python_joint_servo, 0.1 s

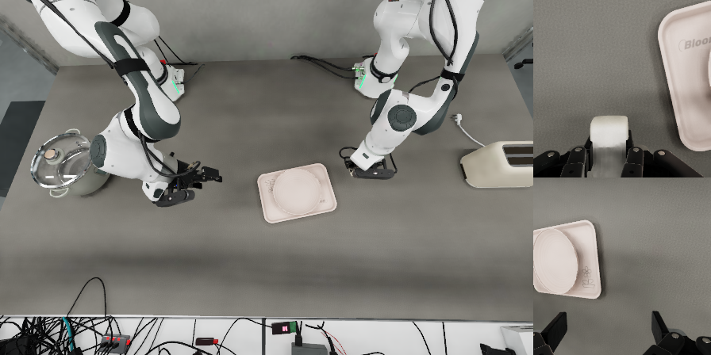R joints 20 18 2 -109 33 130 -4, 555 -188 210, -8 45 -89, 10 -89 -45, 88. L joints -17 10 -3 -138 2 148 -18, 466 355 95, 1 0 -100, -6 -100 0, 33. Camera 798 37 937, -34 -4 -94, 0 100 -5
right.servo_j([0.347, 0.322, 0.042, -1.908, 0.584, 2.261, -0.075])
right.gripper.move(0.088)
left.servo_j([-0.290, 0.172, -0.052, -2.417, 0.030, 2.590, -0.316])
left.gripper.move(0.033)

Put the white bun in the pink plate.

right.gripper.move(0.089)
left.servo_j([-0.328, 0.235, -0.072, -2.322, 0.037, 2.550, -0.375])
left.gripper.move(0.032)
